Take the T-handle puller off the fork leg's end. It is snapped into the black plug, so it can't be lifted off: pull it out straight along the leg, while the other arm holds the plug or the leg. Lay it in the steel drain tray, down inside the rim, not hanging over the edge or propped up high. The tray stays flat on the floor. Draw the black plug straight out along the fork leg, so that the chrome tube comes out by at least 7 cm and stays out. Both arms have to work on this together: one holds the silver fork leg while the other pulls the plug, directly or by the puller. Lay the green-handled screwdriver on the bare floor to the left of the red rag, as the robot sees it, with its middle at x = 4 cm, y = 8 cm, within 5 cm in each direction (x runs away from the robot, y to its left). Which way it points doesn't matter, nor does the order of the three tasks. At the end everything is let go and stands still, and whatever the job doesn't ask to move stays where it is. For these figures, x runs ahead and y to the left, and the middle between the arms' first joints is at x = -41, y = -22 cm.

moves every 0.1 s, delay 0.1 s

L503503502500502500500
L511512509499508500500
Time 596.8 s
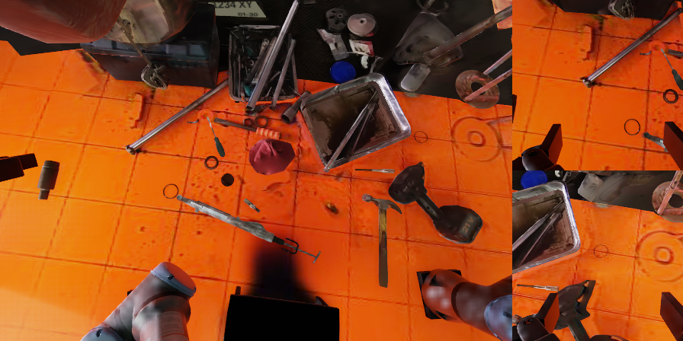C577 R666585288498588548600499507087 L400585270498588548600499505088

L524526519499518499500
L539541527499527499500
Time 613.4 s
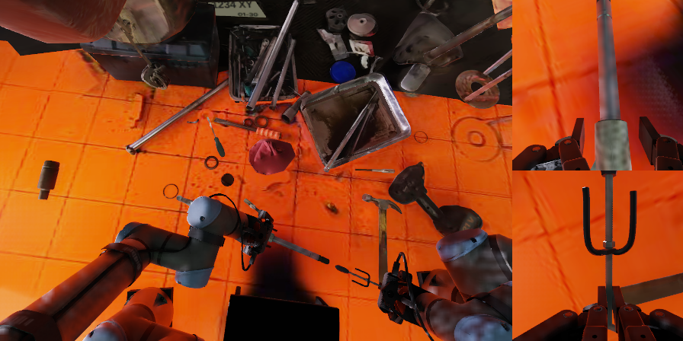C577 R597671200505600499537499593007 L516686233559577476463500407051

L498483502504500509500
L498483502505500509500
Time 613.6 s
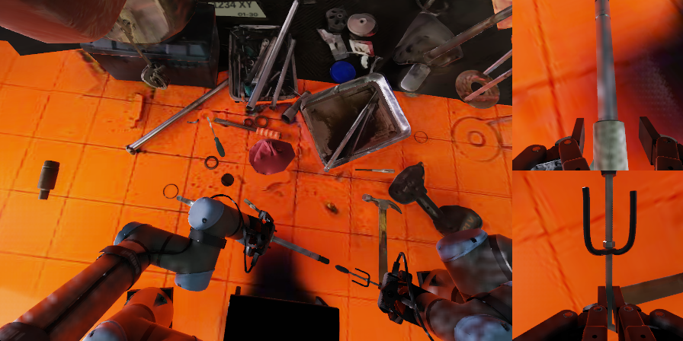C577 R597671200505600499537499593007 L515684233556580477463499407051

L498485502503500507500
L498485502504500507500
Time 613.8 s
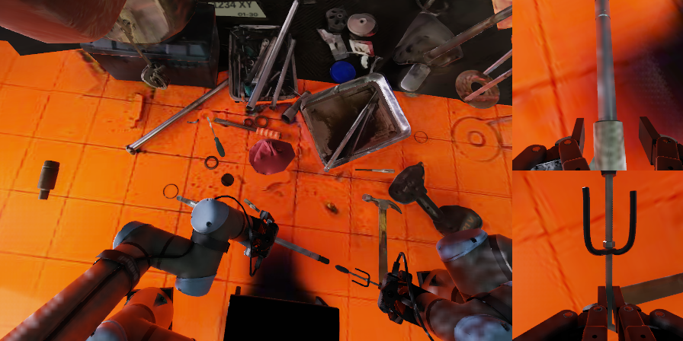C577 R597671200505600499537499593007 L515681233551583479463500407051

L499484503503500508500
L499482502504500509500
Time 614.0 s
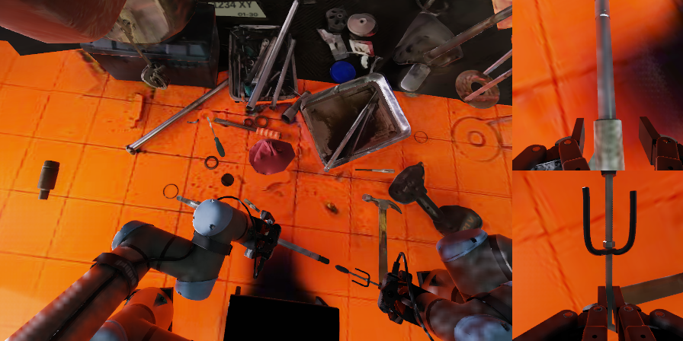C577 R597671200505600499537499593007 L514679233547586480463499407051

L499482502504500509500
L498485501504500507500
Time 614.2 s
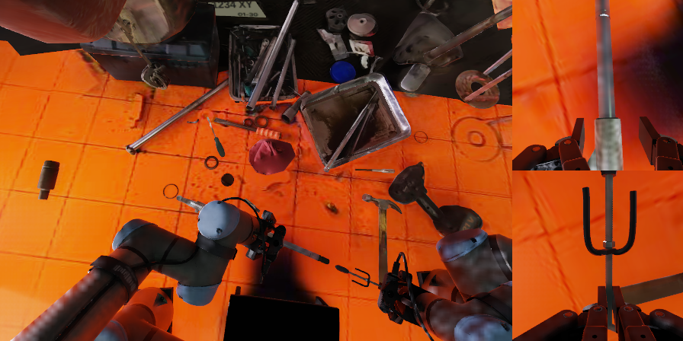C577 R597671200505600499537499593007 L514676233542589482462499407051

L499491502503500504500
L500496502
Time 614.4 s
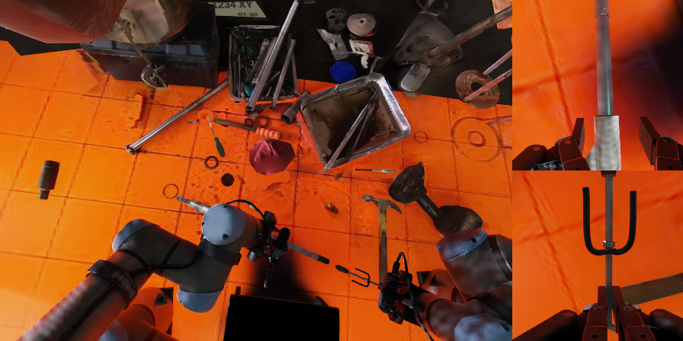C577 R597671200505600499537499593007 L514673233538591484462500407051

hold
hold
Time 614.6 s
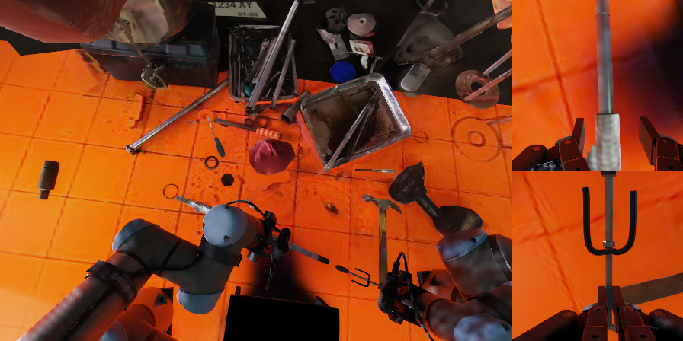C577 R597671200505600499537499593007 L514673233537591485462500407051

hold
R499500500
R497498503499499499492
R494496508499497500492
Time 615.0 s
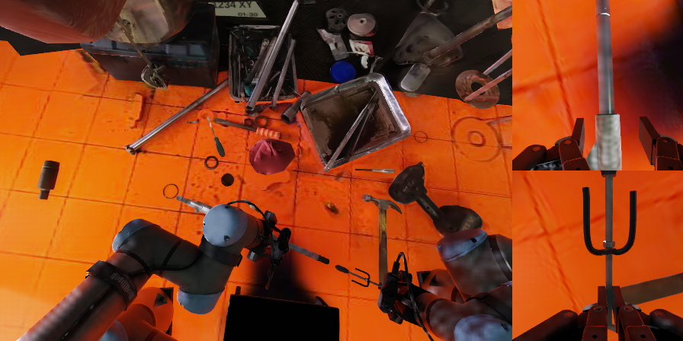C577 R597671200505600499537499593007 L514673234538591485462500407051

R490492513499495500492
R488491517499493501492
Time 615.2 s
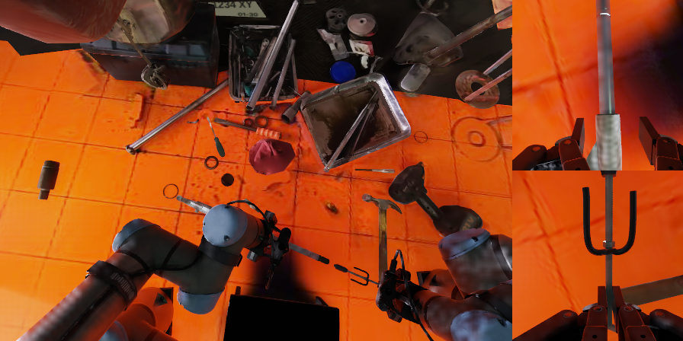C577 R596670202505600498535500594007 L514673234538591485462500407051

R485489522499492501492
R485489527499491501492
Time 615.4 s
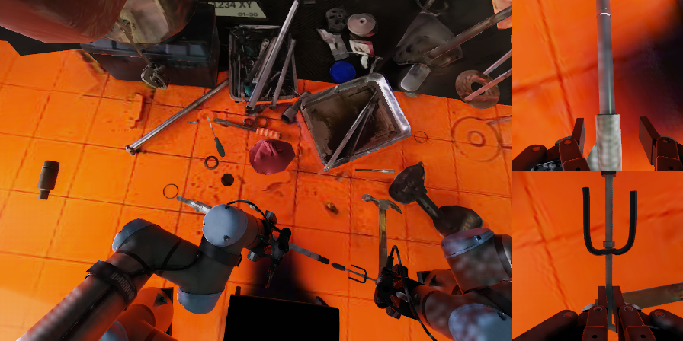C577 R594668205505600498531501595007 L514673234538591485462500407051

R483487531500490502492
R484487536500489502492
